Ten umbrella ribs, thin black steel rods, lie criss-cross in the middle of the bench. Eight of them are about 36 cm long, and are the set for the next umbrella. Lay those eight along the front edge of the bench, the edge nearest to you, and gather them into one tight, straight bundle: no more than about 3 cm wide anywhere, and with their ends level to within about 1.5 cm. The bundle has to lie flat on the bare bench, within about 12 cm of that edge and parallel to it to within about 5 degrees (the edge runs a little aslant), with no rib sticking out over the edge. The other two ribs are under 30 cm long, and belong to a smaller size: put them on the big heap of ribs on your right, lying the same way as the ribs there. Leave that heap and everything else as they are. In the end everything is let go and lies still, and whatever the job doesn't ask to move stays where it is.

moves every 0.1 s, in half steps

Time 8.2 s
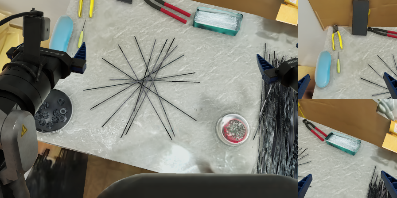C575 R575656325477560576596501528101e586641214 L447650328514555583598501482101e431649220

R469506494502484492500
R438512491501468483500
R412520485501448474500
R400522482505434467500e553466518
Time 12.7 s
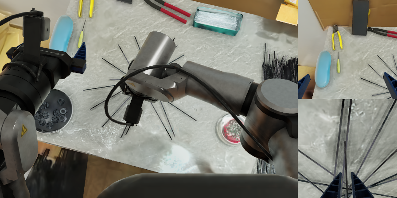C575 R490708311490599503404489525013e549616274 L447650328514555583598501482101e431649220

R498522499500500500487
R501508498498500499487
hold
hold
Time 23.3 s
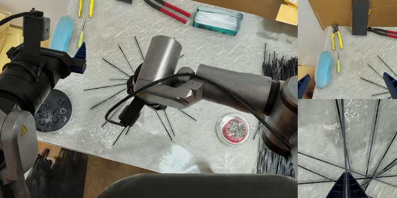C575 R495701304491599505420489560002e560614274 L447650328514555583598501482101e431649220

R518508411491570500499
R518506414491572500499e531514486
R515506416490572502499e525510490
R519506423493572501499
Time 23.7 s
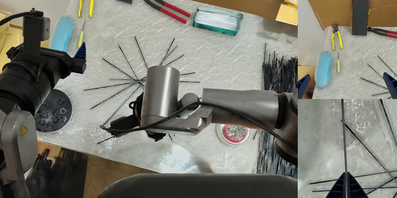C575 R498701289492600504458493591002e565617272 L447650328514555583598501482101e431649220

R518506420491574500499
R518512409490574502499
R518516405490574502499e522526473
R517540408493550501499e516518479
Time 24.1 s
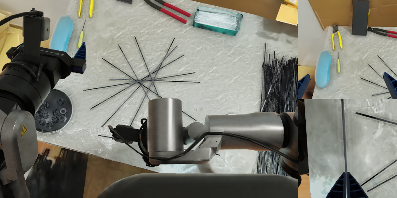C575 R502704270493600503518499598002e570624265 L447650328514555583598501482101e431649220

R516558424498522499499
R512552450496508498499
R503538475
R499520497500500500514e492484516
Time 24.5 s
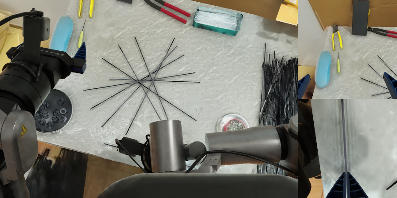C575 R504713263493600502525500597003e570627262 L447650328514555583598501482101e431649220

R500508496500500500511e493476525
R501500503500498500508
hold
hold
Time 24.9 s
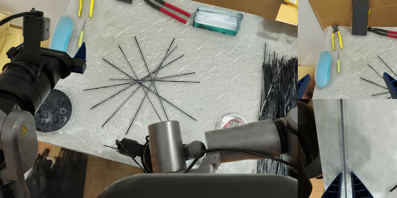C575 R504713262493600501525500597012e570625265 L447650328514555583598501482101e431649220

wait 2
R500468504500496500500
R498436508501492498500
R484434552504460500500
R476448588506430501500e473414562
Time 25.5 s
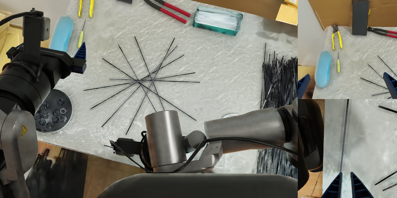C575 R502704267494600499503501600012e568618270 L447650328514555583598501482101e431649220

R478470609509422500500e465416556
R482484604511422496500
R481496593508424497500
R478500589505422498500
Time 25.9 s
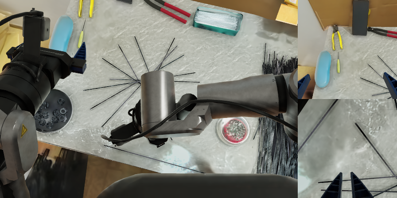C575 R499701287494600501446496584012e561606278 L447650328514555583598501482101e431649220

R480502594506422496500
R476500599508422497500
R477500586505442498500
R481500573503462499500
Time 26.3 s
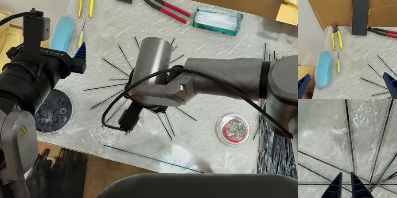C575 R495702303496600502413495550012e553603280 L447650328514555583598501482101e431649220

R487500538502484501500
R494500513e495508497
R496500498
R498502495
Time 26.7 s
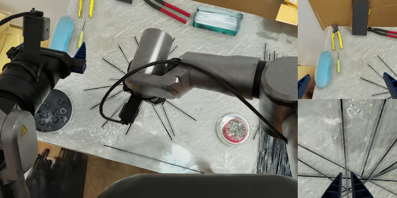C575 R494701308495600503410494544012e551604279 L447650328514555583598501482101e431649220

R497502496
R497502496
hold
hold
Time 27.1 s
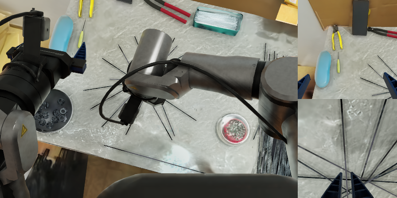C575 R494702308495600503410494544012e550604279 L447650328514555583598501482101e431649220

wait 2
R500530500
R500562500
R503564495
R502546496
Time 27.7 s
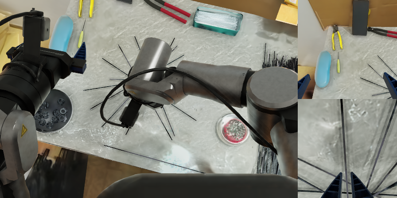C575 R493711308495600503410494544012e547609277 L447650328514555583598501482101e431649220

R500522500500498500488
R500508500500498500488
hold
hold
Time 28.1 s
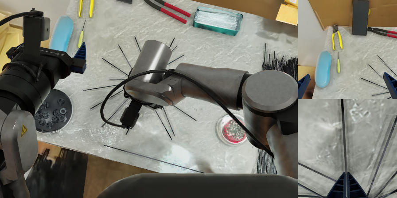C575 R493713308495600503410495543002e547610276 L447650328514555583598501482101e431649220

R500476500
R501452498
R500436487
R500436471
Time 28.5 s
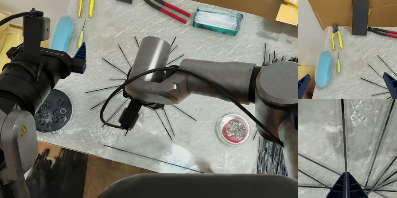C575 R493704304495600502410495544002e550606278 L447650328514555583598501482101e431649220

R500462480
R501486498e509500500
R502496505e504508497
hold
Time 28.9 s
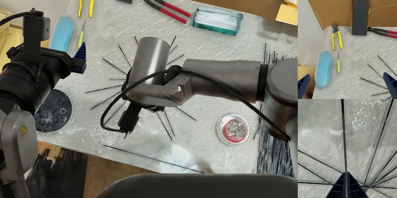C575 R493701303495600503410494543002e553605279 L447650328514555583598501482101e431649220

hold
hold
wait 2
R502500477498524499499
R501502452497546501499
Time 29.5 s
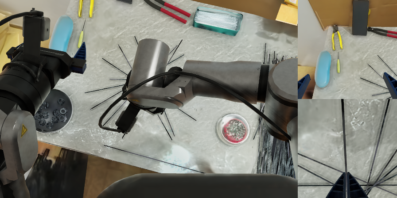C575 R494701301495600503416495554002e554605279 L447650328514555583598501482101e431649220

R499504436495560502499
R503506437495568502499
R500504443495570502499
R499504442494572504499
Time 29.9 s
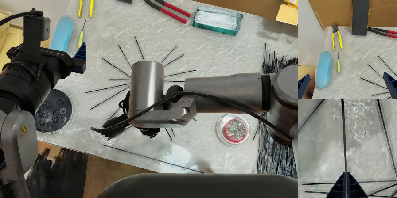C575 R494702289495600502454496589002e557609277 L447650328514555583598501482101e431649220

R498504444496572505499
R500506443495572502499
R501512436495570502499
R497516430494570504499
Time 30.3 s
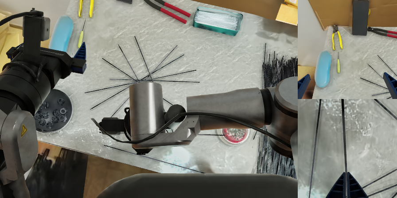C575 R494703278495600502508498600002e559615274 L447650328514555583598501482101e431649220

R496536428494546504499e501526485
R498552435496522503499e491522487
R503546461500506500499
R500532482
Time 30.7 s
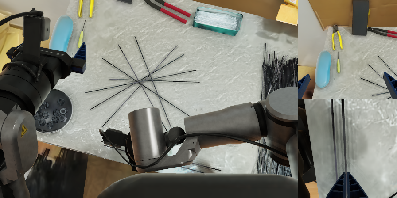C575 R494712268494600502524500597002e559619271 L447650328514555583598501482101e431649220

R497516496500500500514
R497506496498500499511
R497502496500500500507e492490507
R497500496e495490506
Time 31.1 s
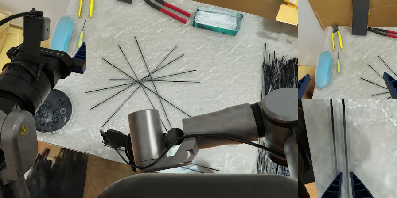C575 R494713268494600501525500597012e558619271 L447650328514555583598501482101e431649220

hold
R496498498
hold
hold
hold
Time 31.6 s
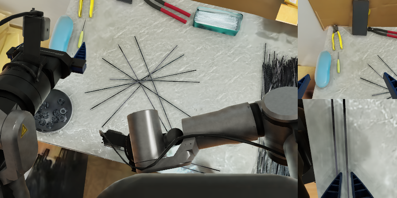C575 R494713268494600502524500597012e558619272 L447650328514555583598501482101e431649220

hold
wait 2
R499472502
R501442503
R508432553503490499500
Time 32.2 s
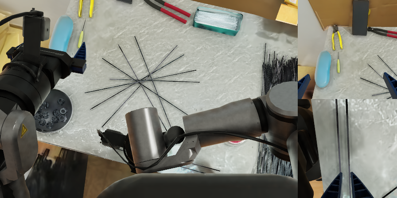C575 R494708267494600501524500597012e558616273 L447650328514555583598501482101e431649220

R518436597505480498500
R524460633511476496500e508436530
R525484640511472496500e499452522
R529498644510472494500
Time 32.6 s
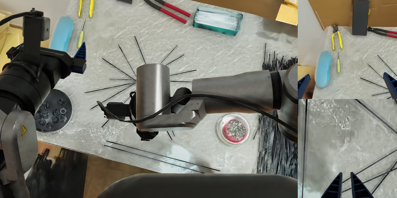C575 R499700292496600504501496600012e559605279 L447650328514555583598501482101e431649220

R530500642510474494500
R526500638509474495500
R525502631508476497500
R520500602505488498500
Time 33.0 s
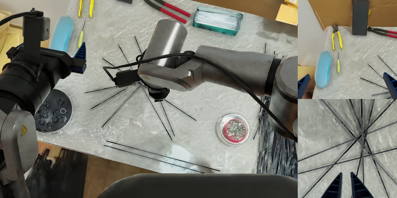C575 R503700316497600509482491598012e555603280 L447650328514555583598501482101e431649220

R514500573503494499500
R504500535
R501500512
hold
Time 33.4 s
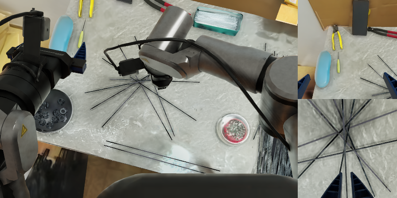C575 R505700325498600510479490597012e551604279 L447650328514555583598501482101e431649220

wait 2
R503530504500502500500
R505560504
R508564497
R506548496501502498500
